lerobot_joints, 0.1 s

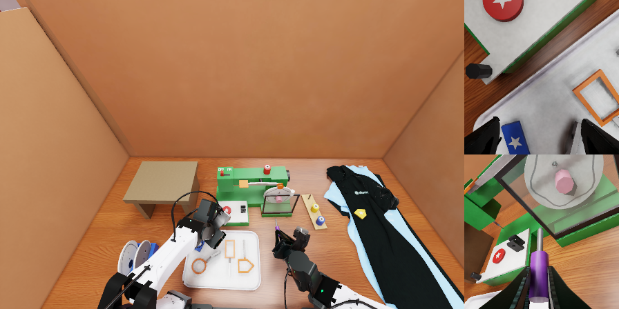R joints 50 57 6 28 32 50, 248 -96 136, 92 26 -30, 4 -82 -58, 15. L joints -17 76 42 -36 3 22, 262 161 94, 33 -15 -93, -63 -77 -9, 66. Camera -41 52 863, 70 5 -71, 3 -100 -3
{"right_j1.pos": 50.5, "right_j2.pos": 56.7, "right_j3.pos": 6.5, "right_j4.pos": 28.3, "right_j5.pos": 31.9, "right_j6.pos": 49.7, "right_grip.pos": 16, "left_j1.pos": -17.2, "left_j2.pos": 75.6, "left_j3.pos": 42.2, "left_j4.pos": -36.0, "left_j5.pos": 2.6, "left_j6.pos": 22.2, "left_grip.pos": 72}

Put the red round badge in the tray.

{"right_j1.pos": 50.5, "right_j2.pos": 56.7, "right_j3.pos": 6.5, "right_j4.pos": 28.3, "right_j5.pos": 31.9, "right_j6.pos": 49.7, "right_grip.pos": 0, "left_j1.pos": -16.4, "left_j2.pos": 76.0, "left_j3.pos": 41.7, "left_j4.pos": -27.2, "left_j5.pos": 5.1, "left_j6.pos": 14.2, "left_grip.pos": 72}
